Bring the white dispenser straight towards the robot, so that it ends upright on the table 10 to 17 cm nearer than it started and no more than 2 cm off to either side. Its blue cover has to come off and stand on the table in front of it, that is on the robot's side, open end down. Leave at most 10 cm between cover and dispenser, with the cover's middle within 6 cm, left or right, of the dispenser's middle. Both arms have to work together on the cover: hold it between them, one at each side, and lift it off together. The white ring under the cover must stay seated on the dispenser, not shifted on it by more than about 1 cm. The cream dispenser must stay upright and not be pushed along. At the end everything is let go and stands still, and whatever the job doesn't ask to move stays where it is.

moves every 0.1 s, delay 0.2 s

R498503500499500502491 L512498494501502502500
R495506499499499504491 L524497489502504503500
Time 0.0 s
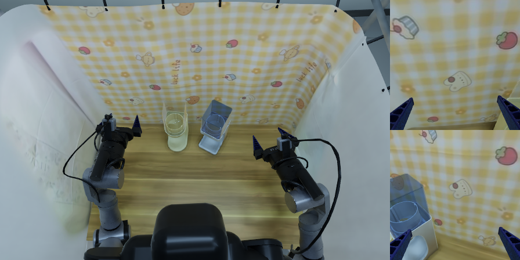C567 R566736348469527591595499532104e593747228 L428736366506525597600500493103e424760251

R494508499498499505480 L533496486502505504500e492501491
R495509499498499504484 L533496485502505505500e486500492
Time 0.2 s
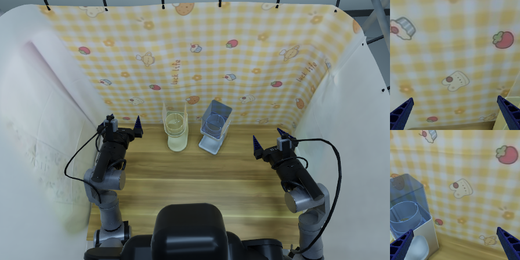C567 R565737348469527591595501532098e593747228 L431736364508525597600502492103e424761250

R494508499498499504492 L533496484503505506500
R493509499498499505482 L533498485503505505500
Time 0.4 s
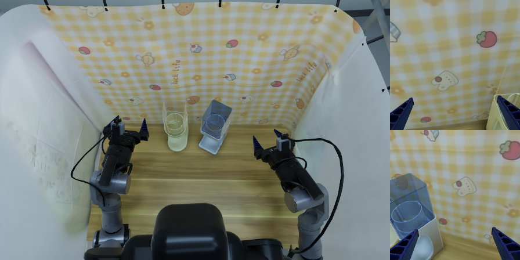C567 R564738347467528590594504533084e592748228 L437735362510524597599505489103e423761248

R492510499497499506483 L536499485502506504500e490499497
R493510499497499506491 L534498485502506505500e485497500
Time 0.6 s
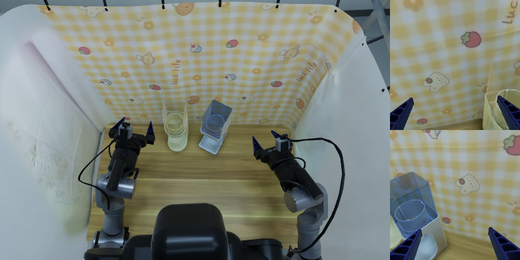C567 R563740347465528590594508534076e592748228 L444734359512522597599509486103e422761247

R492510499498499506480 L534500486503507507495
R492511499498499506481 L535501486503507506495
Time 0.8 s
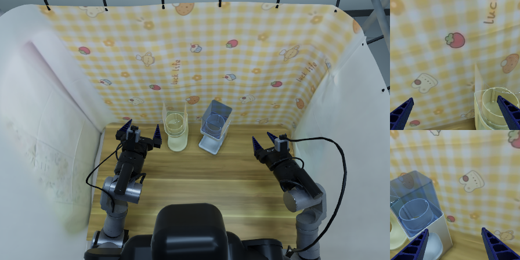C567 R561742347463528589593512534064e591749227 L451734356515522597598513482103e421761246

R491512499497499506491 L535503486503506505500
R490512499497499506478 L535504487503507505500e493498501
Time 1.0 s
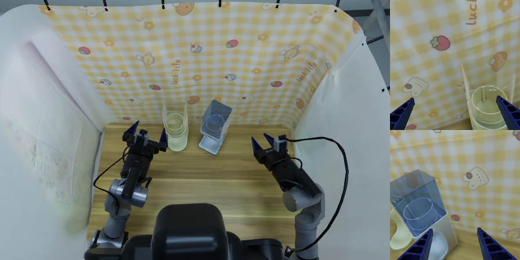C567 R559743347461528588592517535050e590750227 L458734354518521596596518478100e421761245

R489513499497499507478 L535507488503508506500e489496504
R489513499497499507489 L534507489503507507500
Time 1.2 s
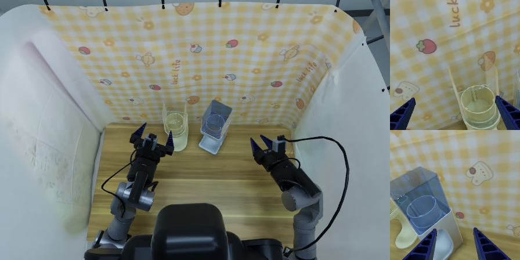C567 R557746346460528587591521535040e588751227 L465735351522519596594522474099e422762244

R488514499497499507483 L534513490503507507500
R487515500497498507483 L534514491503508507500e497499501
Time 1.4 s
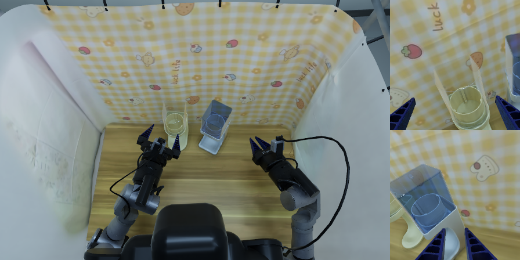C567 R555748346457528586590527536024e587752227 L472736349526518595591527470099e420761245

R487516500497498507493 L531518491502508507500e495498504
R486516500497499508495 L530519494504508508500
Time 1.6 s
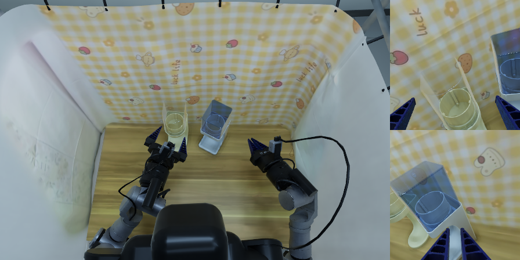C567 R552752346454528584587533536006e585753226 L481740347531518593587534465099e420761245

R483517500497499508500 L529523496503508508500
R484517500497498508500 L526525497503508508500
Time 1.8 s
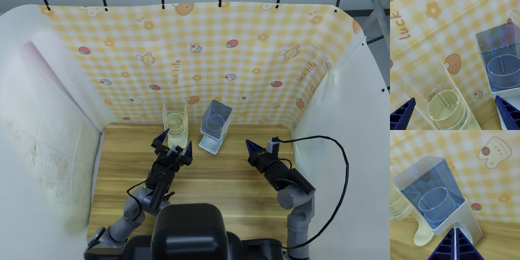C567 R550755346452528584585537536002e584754226 L486742346534517592584538462099e420761245

R483517500497498508500 L523526500504508508500
R483518501497499508500 L521531501503508509500
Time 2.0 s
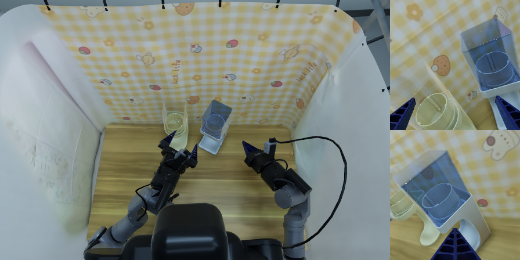C567 R546758346450527582583543536000e582755226 L492746345539517591580543458099e419761245

R482517501497499508500 L519531502503507509500
R484516501497499507500 L516532504503507508500
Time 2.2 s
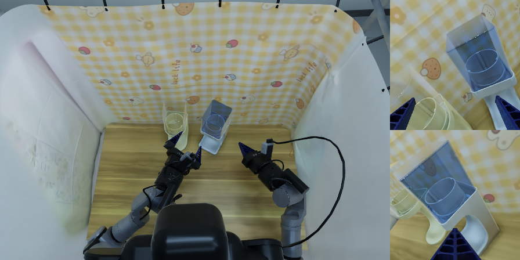C567 R543762345447526581580548536000e579756226 L497752346543517589574549455099e419761245

R483516501497498507500 L513534506503507507500e495496508
R483516501497498507500 L511535507503507508500
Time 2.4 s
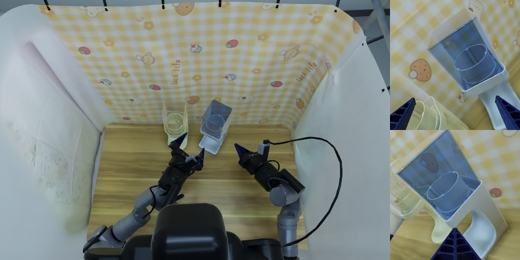C567 R539765345445525580577553536000e577757226 L501758346547517587569554452099e418761246

R484516501497499507500 L509534507503507507500
R486514501497499506500 L506530508502505506500
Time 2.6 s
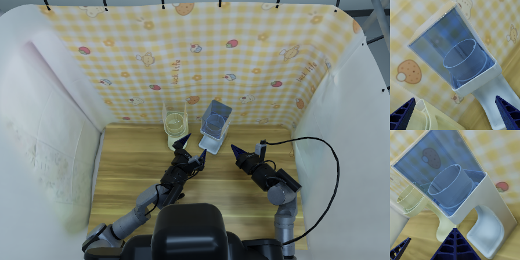C567 R536769345443524579573558536000e575758226 L503765348550518585563559450099e417760247

R488511501498499505500e500500502 L503527508501504505500
R490508501499499504500e503499501 L504520506502504504500
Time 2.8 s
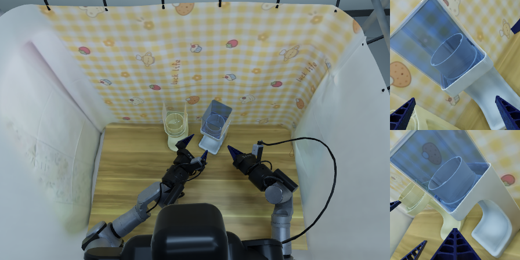C567 R532772345441523578570562535000e573759227 L505771349554518582558563448099e417759249

R494507500 L502514503501502503500
R496505501499500501500 L503511502500502502500
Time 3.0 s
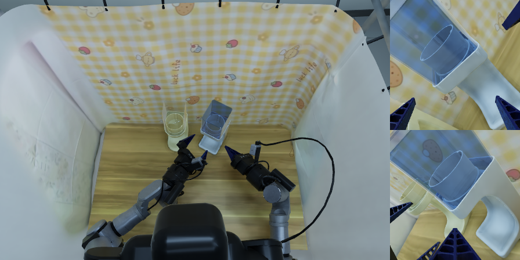C567 R530774346440522577568565535000e573759227 L506776351555519581554565447099e418759250

R496504501499500502500 L503510503501502502500
R495504501 L501510503
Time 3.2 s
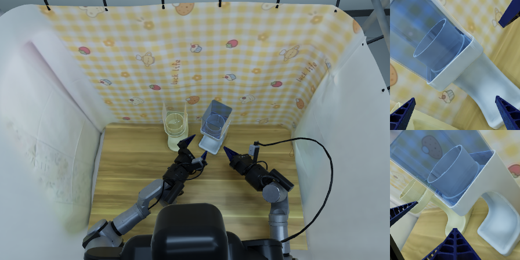C567 R529775346439522576567566534000e573759227 L506779351556520580553566447099e418759250

R496504501500500502500 L501508502501501501500
R497503500e506498500 L501507502
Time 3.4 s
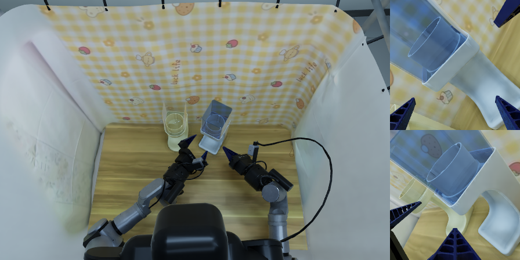C567 R528776346439522576566567534000e573760228 L506781352557520580551567447099e419759251

R497503500499500501500e508497500 L500507503500501501500
R497504499 L500507502
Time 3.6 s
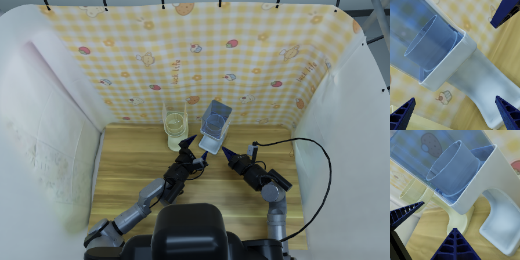C567 R527776346439520576565568534000e573760228 L507782352557520579550568447099e419759251

R497503500499500501500 L501507502500502502500
R499502501 L501504501
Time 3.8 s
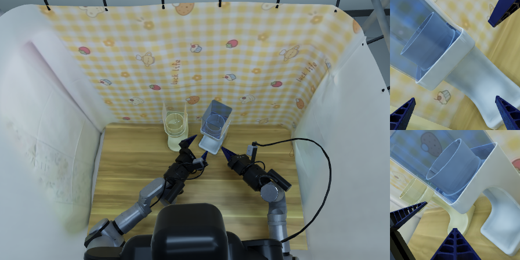C567 R527777346438521576565568534000e574759228 L507784353558520579549569446099e420759251

hold
hold
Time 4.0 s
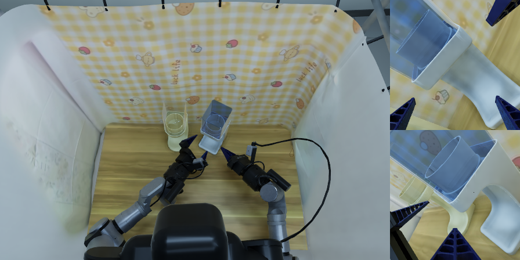C567 R526778346438521576564569533000e574759228 L507785353558521578548569446099e419759252

hold
hold
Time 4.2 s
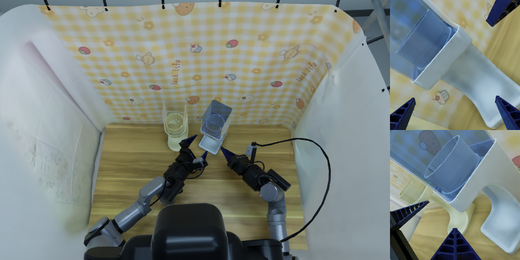C567 R526778346438521576564569533000e574759228 L507785353559521578548569446099e419759252

R503500508 L499502509
R506502516 L498503519
R509502522 L503503524
R510503525 L510502524
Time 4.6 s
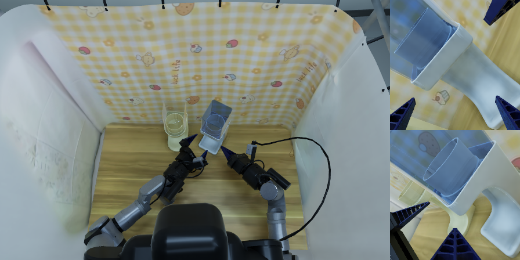C567 R527778348438521576564569533000e574759230 L507786355559521578547569445099e420758254

R505501520 L513501514
R499501514 L511501506
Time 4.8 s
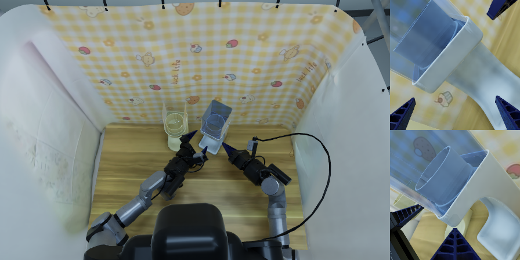C567 R528778353438521576564569533000e574759235 L508786360559521578547569446099e422757257

R495501508 L511500499
R494500505 L510499497
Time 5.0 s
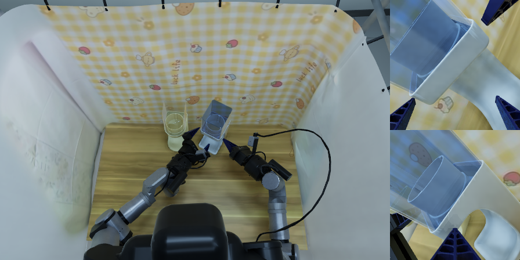C567 R529778357438521576564569533000e574759239 L510786363559521578547569445099e425757259

R495498497 L509497488500501498500
R495496490 L509495480499503497500
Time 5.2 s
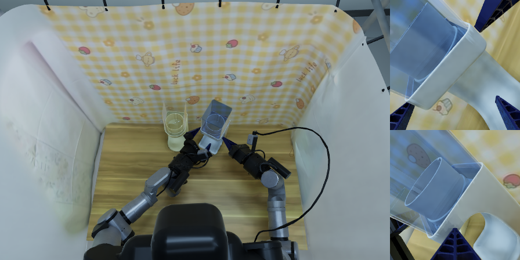C567 R529779358439521576565569533000e574759240 L511787363558522579548569446099e427757259

R497496483501498501500 L510494470499505496495
R499496478 L511494464499506496495
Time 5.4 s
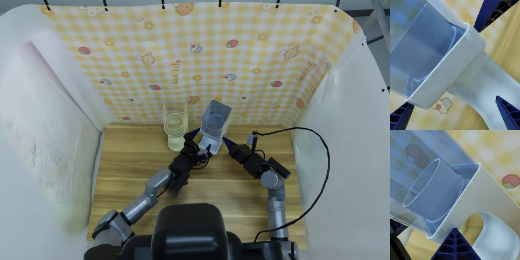C567 R529779358439521577565569532000e574759239 L511787362558522579548569446100e426758258

R500497475 L512494459498507496500e483502486
R499497474501499501500 L511495457498507495500
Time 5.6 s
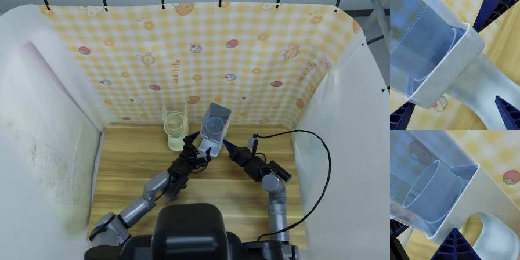C567 R530778353439521576565569533000e575759235 L511786355560521577548567444097e422758255

R497497482 L511495469499506496500
R497497482 L511495469499506496500
